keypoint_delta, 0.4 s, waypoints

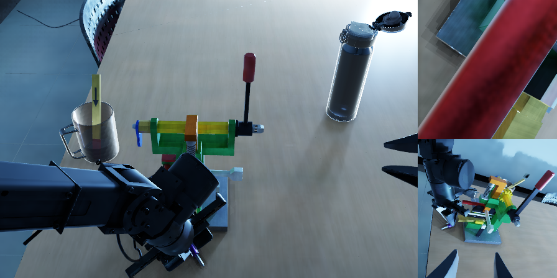R 213 340 360, -91 23 35, 25 -37 89, 27. L -30 583 411, 19 89 41, 79 -38 47, 10. Camera 600, 0 65 76, 100 0 0

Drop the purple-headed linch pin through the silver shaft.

R500500500499501496501498504 L506393423511458548523454570
